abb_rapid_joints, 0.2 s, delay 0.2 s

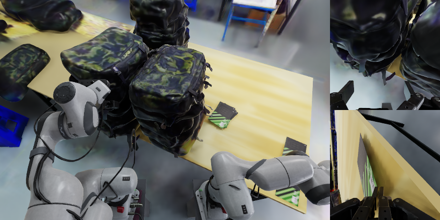R joints -79 79 -20 -64 80 101 -53, 175 -910 34, 81 12 -57, -57 -8 -82, 5. L joints 4 -63 6 -162 1 125 7, 345 298 520, 44 -3 -90, 0 -100 3, 88. Camera -126 1 1250, 53 1 -85, 1 -100 -1
T_ROB_R: MoveAbsJ [-79.2,78.6,-20.4,-64.2,79.6,100.7,-52.6], vmax, fine, tool0;
T_ROB_R: g_MoveTo 5.4;
T_ROB_L: MoveAbsJ [4.1,-62.6,6.4,-162.4,0.5,125.1,6.8], vmax, fine, tool0;
T_ROB_L: g_MoveTo 88.3;

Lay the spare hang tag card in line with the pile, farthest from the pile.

T_ROB_R: MoveAbsJ [-79.3,78.2,-20.5,-64.5,79.4,100.4,-52.3], vmax, fine, tool0;
T_ROB_R: g_MoveTo 40.1;
T_ROB_L: g_MoveTo 88.4;
